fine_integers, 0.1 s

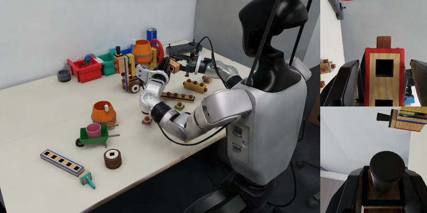R 421 -25 186, 74 65 14, 17 1 -98, 31. L 406 12 185, 63 -77 10, -18 -1 98, 46. Camera -325 574 625, 67 -49 -57, -59 -81 0
42122,-2459,18577,-13811,5368,-7832,3088,40632,1229,18477,14465,4073,6754,4621

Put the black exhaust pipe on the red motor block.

42117,-2457,18569,-13824,5383,-7822,0,41233,252,18610,14502,4040,6791,4512
